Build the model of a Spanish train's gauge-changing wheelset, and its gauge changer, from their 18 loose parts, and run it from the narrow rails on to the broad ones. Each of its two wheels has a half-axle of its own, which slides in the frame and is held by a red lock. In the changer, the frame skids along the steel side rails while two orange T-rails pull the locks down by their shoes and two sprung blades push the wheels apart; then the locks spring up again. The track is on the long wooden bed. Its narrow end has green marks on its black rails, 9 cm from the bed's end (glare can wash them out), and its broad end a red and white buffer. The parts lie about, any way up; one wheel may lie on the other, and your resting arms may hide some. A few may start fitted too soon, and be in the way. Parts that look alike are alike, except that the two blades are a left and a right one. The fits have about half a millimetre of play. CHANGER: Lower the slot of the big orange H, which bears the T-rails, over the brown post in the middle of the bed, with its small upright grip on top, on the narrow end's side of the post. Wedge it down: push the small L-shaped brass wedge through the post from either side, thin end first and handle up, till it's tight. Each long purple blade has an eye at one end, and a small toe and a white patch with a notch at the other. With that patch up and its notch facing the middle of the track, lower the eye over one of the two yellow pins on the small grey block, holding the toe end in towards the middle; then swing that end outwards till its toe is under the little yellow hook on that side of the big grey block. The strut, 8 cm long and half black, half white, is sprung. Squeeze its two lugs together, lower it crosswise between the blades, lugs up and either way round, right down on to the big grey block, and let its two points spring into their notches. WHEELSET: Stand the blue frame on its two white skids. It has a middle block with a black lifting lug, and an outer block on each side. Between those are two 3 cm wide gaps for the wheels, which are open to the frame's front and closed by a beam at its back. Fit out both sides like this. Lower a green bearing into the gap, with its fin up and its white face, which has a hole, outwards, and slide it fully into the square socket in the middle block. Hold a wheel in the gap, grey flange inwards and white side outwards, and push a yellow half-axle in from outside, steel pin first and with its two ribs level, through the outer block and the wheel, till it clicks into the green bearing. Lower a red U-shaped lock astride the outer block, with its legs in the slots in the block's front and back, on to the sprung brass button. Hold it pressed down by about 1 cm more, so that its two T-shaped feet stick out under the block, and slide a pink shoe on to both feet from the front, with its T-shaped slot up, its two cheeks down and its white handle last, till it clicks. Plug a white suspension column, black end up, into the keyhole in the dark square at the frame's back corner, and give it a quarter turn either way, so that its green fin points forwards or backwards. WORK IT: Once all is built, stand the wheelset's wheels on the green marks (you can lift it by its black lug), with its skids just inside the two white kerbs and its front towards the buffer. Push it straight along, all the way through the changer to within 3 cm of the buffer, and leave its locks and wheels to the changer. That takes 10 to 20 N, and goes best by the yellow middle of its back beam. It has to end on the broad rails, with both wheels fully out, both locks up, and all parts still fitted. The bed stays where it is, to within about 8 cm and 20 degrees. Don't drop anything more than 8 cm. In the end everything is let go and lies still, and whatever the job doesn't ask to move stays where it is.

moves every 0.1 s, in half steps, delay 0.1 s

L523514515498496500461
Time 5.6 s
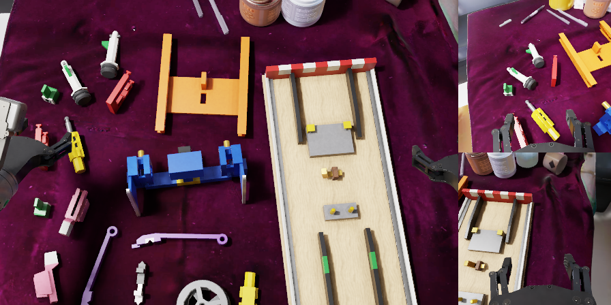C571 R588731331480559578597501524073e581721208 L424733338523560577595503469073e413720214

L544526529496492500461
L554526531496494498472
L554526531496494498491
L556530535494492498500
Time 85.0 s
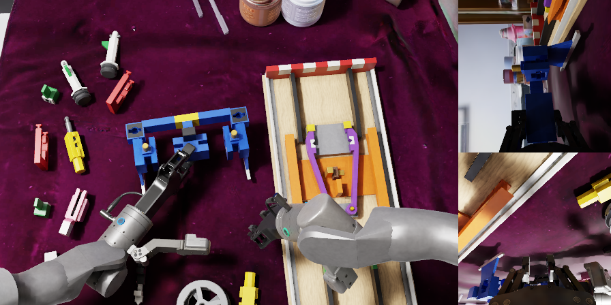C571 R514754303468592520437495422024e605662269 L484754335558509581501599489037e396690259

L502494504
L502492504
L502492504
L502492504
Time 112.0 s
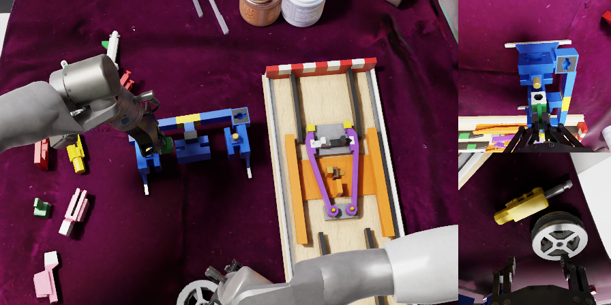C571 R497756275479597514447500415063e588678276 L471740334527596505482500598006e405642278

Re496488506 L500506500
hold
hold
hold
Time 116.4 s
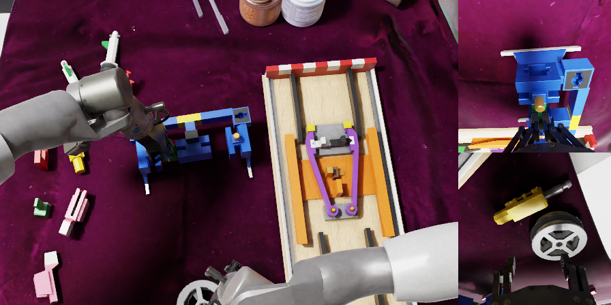C571 R497756275479597513447500415063e587676276 L474751335526596504484501599006e409648281

L514498503
L516498503
L516498503
L516498503
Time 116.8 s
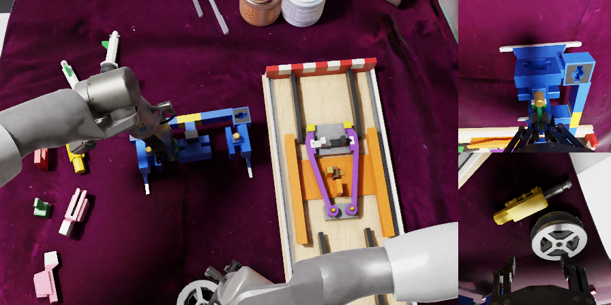C571 R497756275479597513447500415063e587676276 L476751335526597504484500599006e411648282

L514500503
L510500501
L504498502
hold
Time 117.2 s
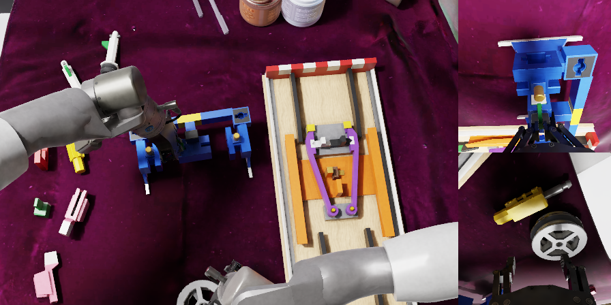C571 R497756275479597513447500415063e587676276 L478751335526597504484500599006e412648283

hold
L502498500500500500517
L502498500500500500517
L502498500500500500514
hold
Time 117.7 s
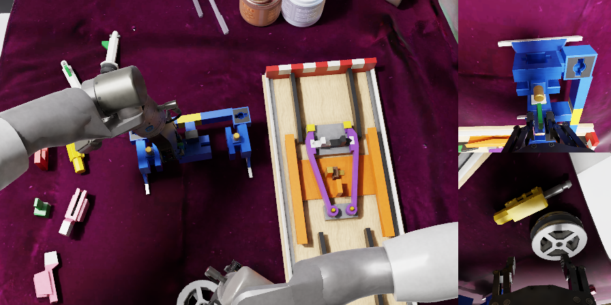C571 R497756275479597513447500415063e587676276 L478751335526597504484500599019e412648283

hold
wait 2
L494474498500498500500
L486450499500496500500
L466454494498482502500
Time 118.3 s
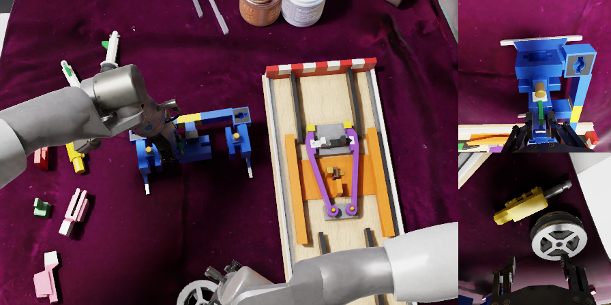C571 R497756275479597513447500415063e587676276 L477748335525597504483501599021e411647282

L449470485496468504500
L438488478496464504500
L438494478496466504500
L436502476494466504500
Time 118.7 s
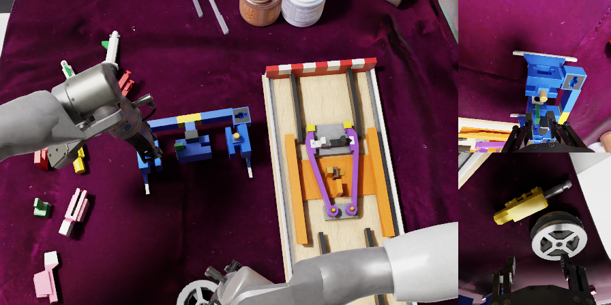C571 R497756275479597513447500415063e587676277 L467743332521598506462502592021e402645276

Re496488506 L438504476494464504500
Re496488506 L438508474494464504500
L438508474494466504500e468500468
L436510476494466504500e472494468
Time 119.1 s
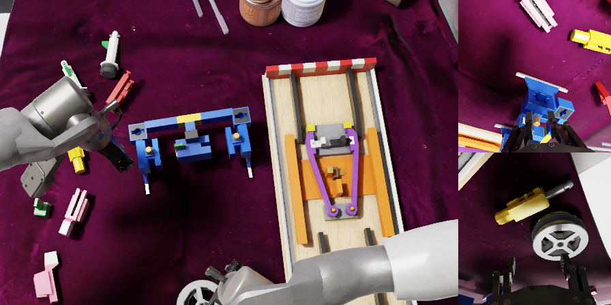C571 R497756275479597514447501415063e587675277 L454744327516598507439504579021e394647269

L433510478494464506500
L434510476494464506500
L436510476494466504500
L436510476494464504500e480488469
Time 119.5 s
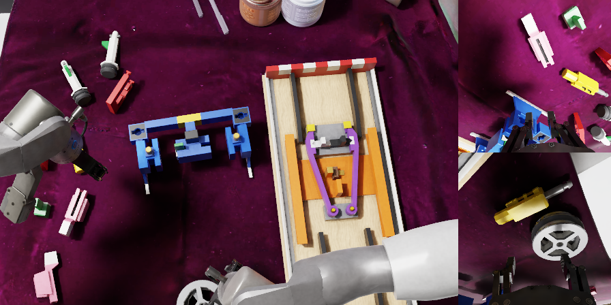C571 R497756275479597514447500415063e587675277 L441746323510599507420504560021e388647262

L434510474494464506500e482486471
L430508476495466508500
L437510478494466506500
L461508488498478502500
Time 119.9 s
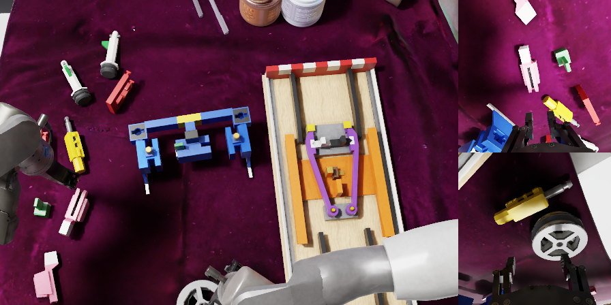C571 R497756275479597514447500415063e587675277 L428747318505600504407503537021e384646256

L465506490498482502500
L463506486496480502500
Re496490504 L463508488496480504500
Re496490504 L471506492498484504500
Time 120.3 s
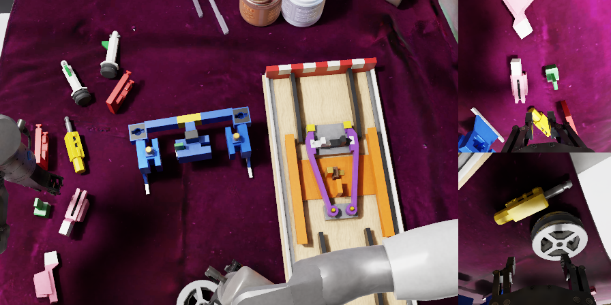C571 R497756275479597513447500415063e587675277 L421749315503600502403502523021e382647252

L478508493500488502500e491514487
L482510495500490500500e491516489
L488512493498492500500
L488510497498494502500
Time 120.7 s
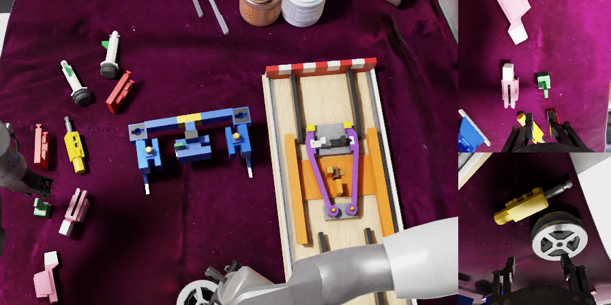C571 R497756275479597514447500415063e587674278 L417750314501600502401501515021e381648250

L488510497498492502500
L486512495498492500500
L486510495498494500500
L490508495
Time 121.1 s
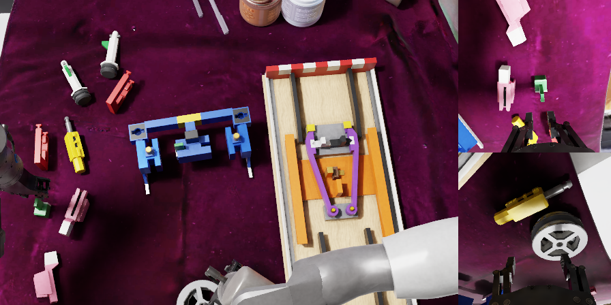C571 R497756275479597513447500415063e587674278 L415752314501600501401501511021e381649250

L496504496
L498504498
L498502498
L498502498e498508494
L498502498
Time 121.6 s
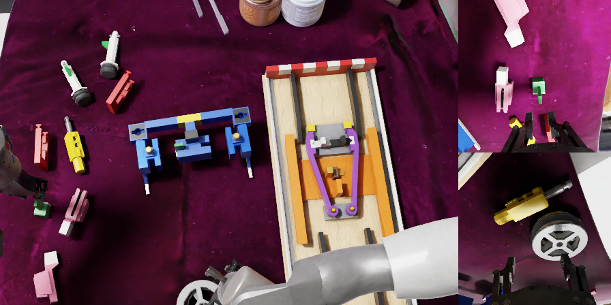C571 R497756275479597513447500415063e587674278 L415752313500600500400500510021e381649250

hold
hold
hold
L496518498
L496532498
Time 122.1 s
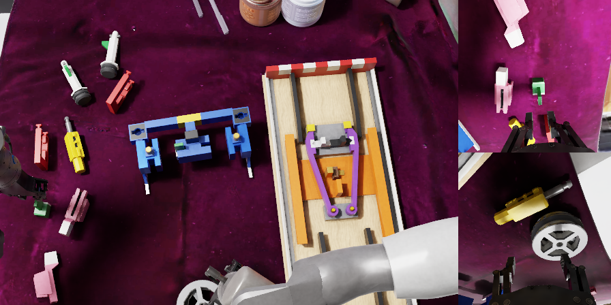C571 R497756275479597513447500415063e587674278 L414753313501600500400501510021e381650250

L496534496500502500500
L498520498
L500516498
L500518502
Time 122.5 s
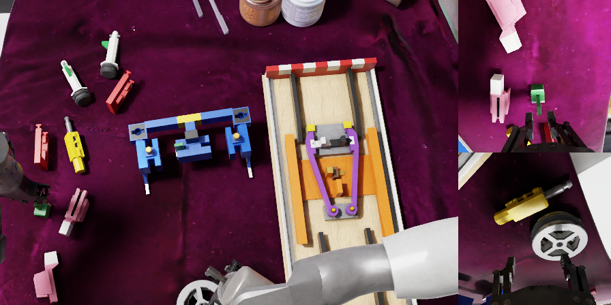C571 R497756275479597513447500415063e587674278 L414758313501600500401501510021e381651251

L500518500
L498516498
L498516498
L498516500
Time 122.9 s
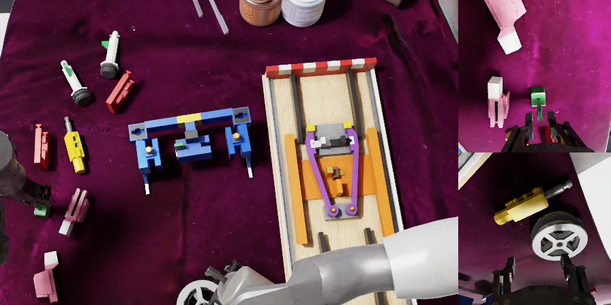C571 R497756275479597513447500415063e587674278 L414761313501600501401501511021e382652252

L500516500
L500510500
L498504498
hold
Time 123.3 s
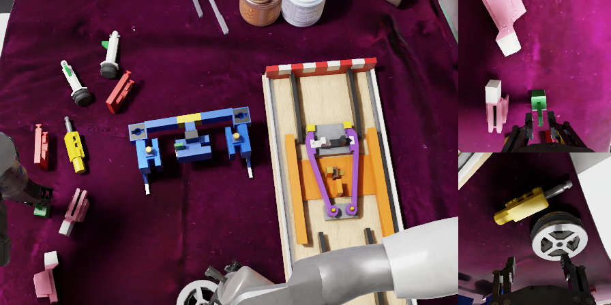C571 R497756275479597513447500415063e587674278 L414763313501600500401501511021e382653253

hold
L500502500500500502479
L500502500500500502479
L502500500500500500489
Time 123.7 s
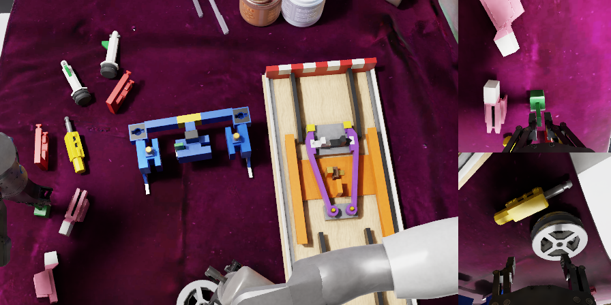C571 R497756275479597513447500415063e587674278 L414763313500600501401500510009e382653253

hold
hold
hold
L502470500500504500496
L502440502500506500496
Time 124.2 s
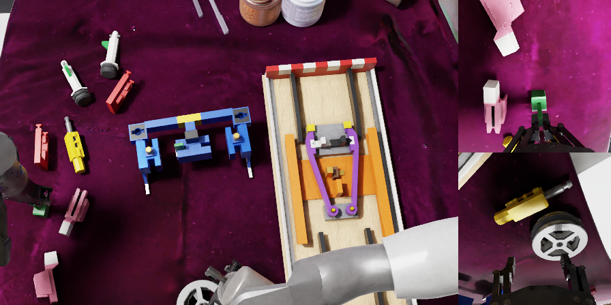C571 R497756275479597513447500415063e587674278 L414762313500600500401500511006e382653253

L502452508
L507454522502512498496
L510444527500520500496
L511430541504522500496
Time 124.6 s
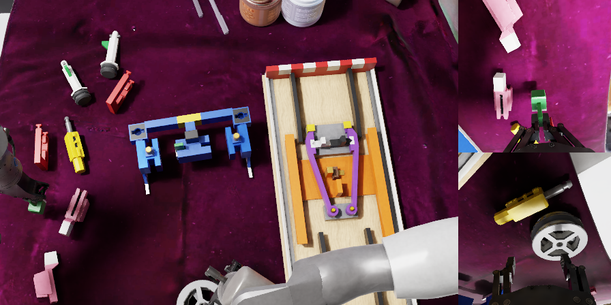C571 R497756275479597513447500415063e587674278 L415753314500600499402501518006e381650251

L508454528504516500496
L512458529502514500496
L518448535500520500496
L523436547502524500496e537428540
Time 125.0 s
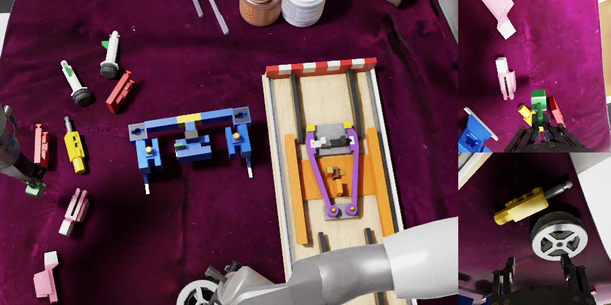C571 R497756275479597513447500415063e587674278 L417743319501600499405501531006e383647254

L506458532502514504496
L520470527502514504496
L542474527500520502496
L556466537500524500496
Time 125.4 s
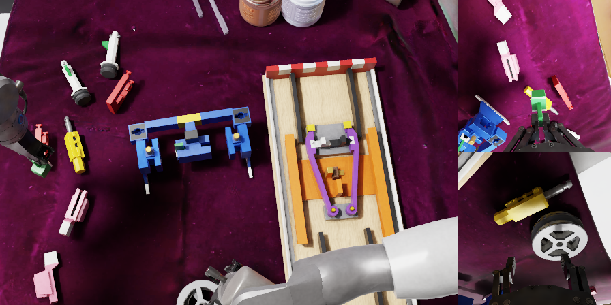C571 R497756275479597513447500415063e587674278 L423734326501600500410501544006e389637260

L532478524500514502496
L537490520502514502496
L553494521500520500496
L572494526500524500496
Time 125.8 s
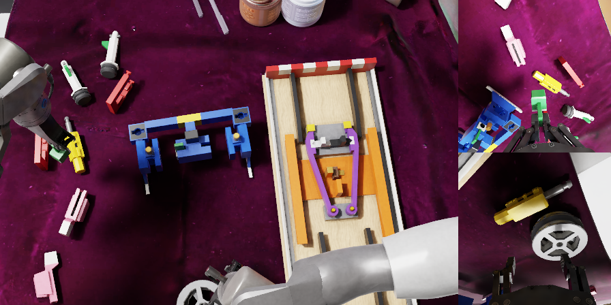C571 R497756275479597513447500415063e587674278 L432731330500600500417500555006e396633266

L545496519502514500496
L547498515502514500496
L557500518500520500496
L575500519500524500496
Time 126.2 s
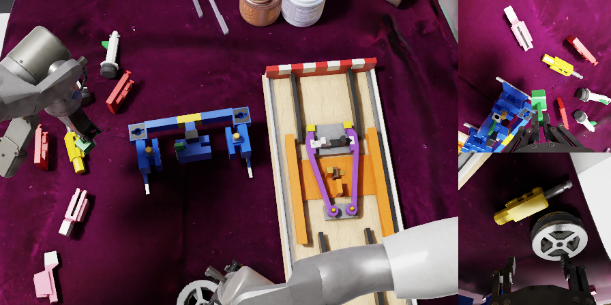C571 R497756275479597513447500415063e587674278 L443730334501600500425500566006e403632272

L545500513500514502496e542486523
L547500511500516500496e543486521
L557500514502520500496
L571500516502524500496
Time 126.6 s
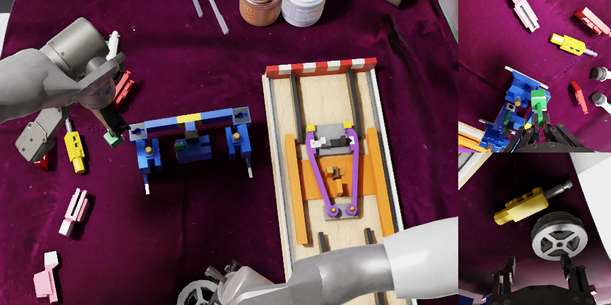C571 R497756275479597513447500415063e587674278 L454730336501600500434501575006e412630278

L547502511500516502496
L549502509500516502496
L561502508500520500496
L574504505500524500496
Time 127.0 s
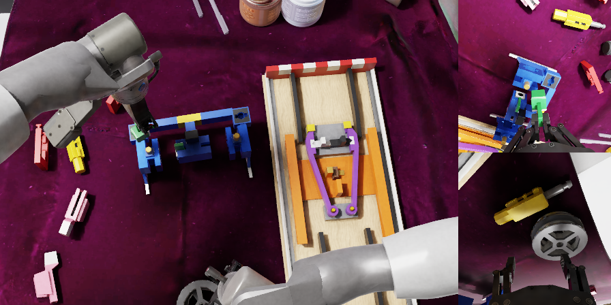C571 R497756275479597513447500415063e587674278 L466730338500600500445500584006e421630282

L547502507502514500496
L548502503500514500496
L560504502500520500496
Re498490504 L576506499500524500496
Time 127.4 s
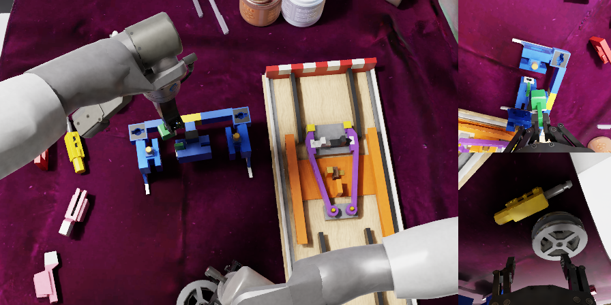C571 R497756275479597513447500415063e587673278 L477731339500600500456500590006e430630285

Re498490504 L548504501502516500496
L548506503502516500496
L554510503500518500496
L560510498500518500496
